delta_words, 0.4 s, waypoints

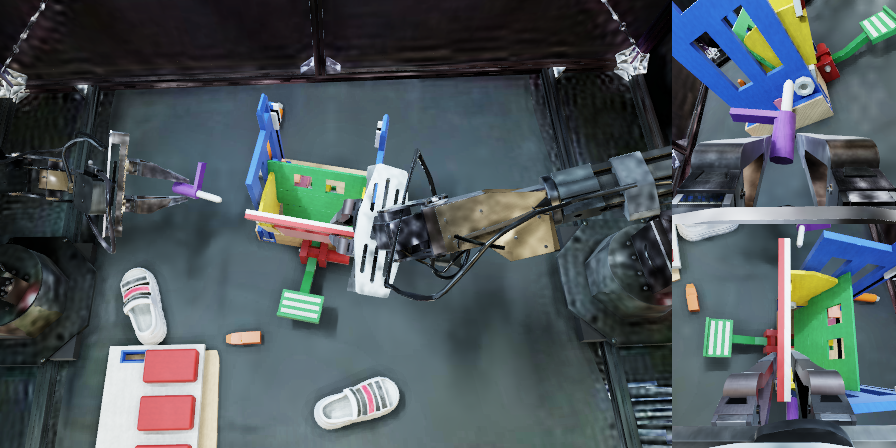R -2 643 262, -45 84 32, 18 -26 95, 11. L -246 724 365, 92 39 7, -16 52 -84, 17. Camera 837, -1 92 39, 100 1 0

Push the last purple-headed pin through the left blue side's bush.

R right 0 tipaway 0 close 11 L right 27 down 29 away 9 tipaway 5 ccw 8 tipleft 4 close 17
